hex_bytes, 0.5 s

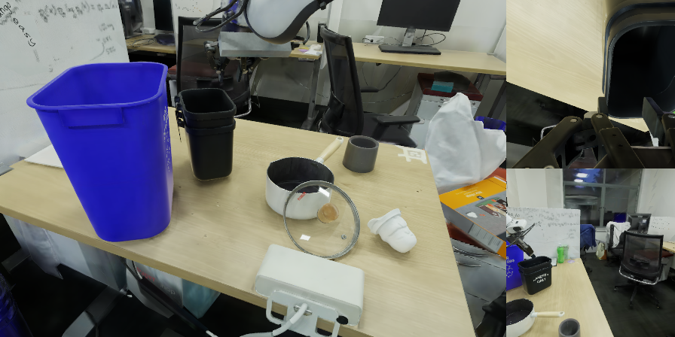R -51 189 720, -20 85 49, -96 -6 -29, 40. Camera 465, 1 53 85, 100 -2 0

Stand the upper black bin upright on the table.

8CB7D39C87FB7FA80C8CA
